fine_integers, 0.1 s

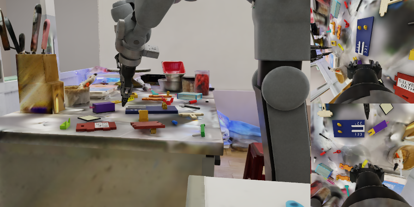R 612 -175 108, 0 -12 -99, 97 23 -2, 30. L 559 66 59, 29 -49 -82, -29 77 -57, 57. Camera 256 1110 236, 17 -97 -18, -99 -17 0
61221,-17513,10818,18968,24040,-1375,3024,55881,6562,5860,-5401,27700,-8377,5695

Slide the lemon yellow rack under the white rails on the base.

61739,-19478,9868,20852,22348,-1670,2962,55798,6500,5853,-5407,27695,-8369,5818
